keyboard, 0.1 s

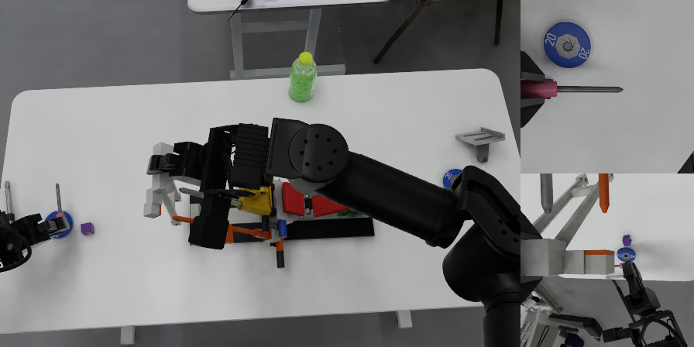R -166 812 329, -71 67 21, -69 -72 -3, 28. L -411 1017 286, 29 86 42, 86 -43 27, 16. Camera 1107, 0 93 37, 100 0 0

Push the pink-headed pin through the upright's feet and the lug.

R> r2 x28 L> d26 f3 s13 i1 e1 l4 x16
